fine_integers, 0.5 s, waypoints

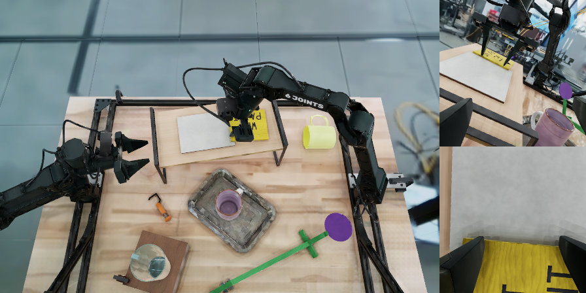R 185 -17 170, -8 39 -92, 98 18 -1, 61. L 75 236 210, 27 -96 -1, -86 -25 45, 81. Camera -312 4 1072, 43 1 -91, 1 -100 -1
18540,-1699,16966,-17966,-21539,-3602,6098,7461,23586,20965,15447,-6830,10671,8100

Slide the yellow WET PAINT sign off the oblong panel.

18707,-2359,16644,-18059,-21665,-3444,6034,7459,23585,20960,15454,-6829,10663,8100
